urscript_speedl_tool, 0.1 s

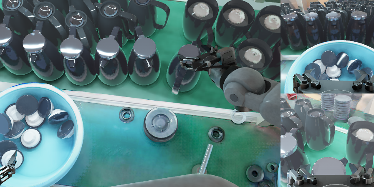R 171 864 473, -30 65 69, 92 0 40, 88. L -411 856 137, 6 57 82, 99 4 -11, 89. Camera 1087, 0 94 35, 100 0 0

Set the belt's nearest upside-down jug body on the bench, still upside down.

speedl(in_tool([0.073, 0.020, -0.082, 0.04, 0.10, -0.02]), a=5) # right
rq_move(116) # right
speedl(in_tool([0.000, 0.000, 0.000, 0.00, 0.00, 0.00]), a=5) # left
rq_move(0) # left
